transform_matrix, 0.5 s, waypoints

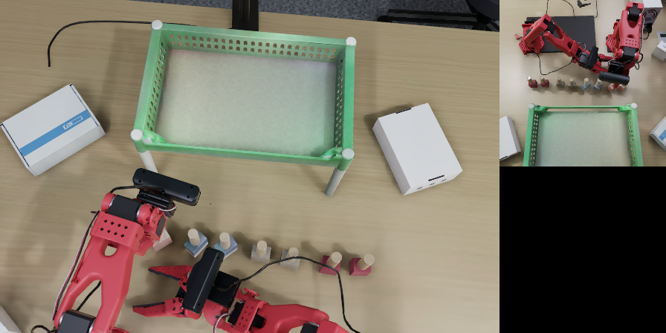R 120 146 35, 33 88 -34, 94 -34 4, 53. L 181 148 82, 2 0 -100, -97 26 -1, 42. Camera 4 7 831, 36 1 -93, 6 -100 2
right matrix: 0.076 0.941 0.330 0.120 0.333 -0.336 0.881 0.146 0.940 0.043 -0.338 0.035; gripper: 0.053
left matrix: -0.259 -0.966 0.015 0.181 -0.966 0.260 0.003 0.148 -0.007 -0.014 -1.000 0.082; gripper: 0.042

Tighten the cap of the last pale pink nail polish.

right matrix: 0.074 0.941 0.331 0.120 0.327 -0.336 0.883 0.146 0.942 0.043 -0.333 0.035; gripper: 0.054
left matrix: -0.077 -0.992 0.097 0.184 -0.997 0.077 0.001 0.184 -0.009 -0.097 -0.995 0.106
